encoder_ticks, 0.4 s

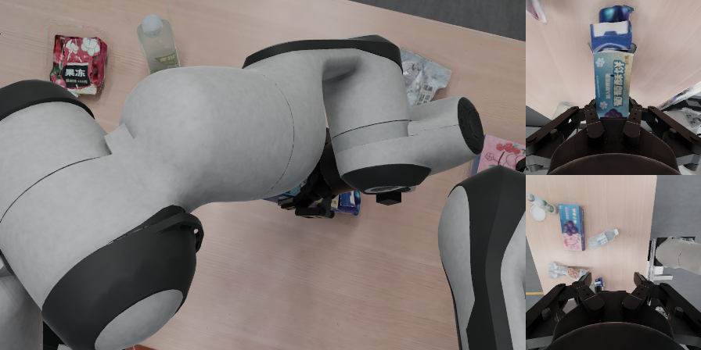R joints 0 -40 -1 -153 1 112 45, 330 -253 317, -2 2 -100, -100 3 2, 85. L joints -22 26 -21 -117 31 105 -28, 397 14 106, -12 61 -79, -98 -21 -1, 54. Camera 92 -21 1066, 30 8 -95, 24 -97 0
2043,1591,2039,308,2056,3321,2563,85,1800,2339,1814,714,2403,3243,1726,54

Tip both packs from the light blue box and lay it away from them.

2043,1591,2039,308,2056,3321,2563,85,1820,2302,1811,676,2395,3252,1745,54
